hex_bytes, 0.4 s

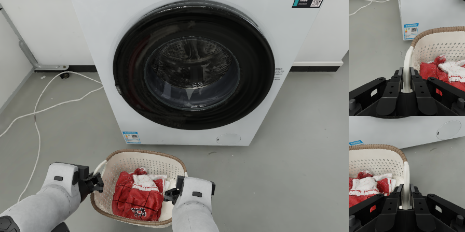R 22 656 224, -5 79 61, 98 16 -13, 11. L -269 657 272, 8 76 65, 99 1 -15, 11. Camera 934, -1 79 62, 100 2 0

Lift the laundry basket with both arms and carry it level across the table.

64A879A247FE7F9801FF06267FDA09800804808FFD
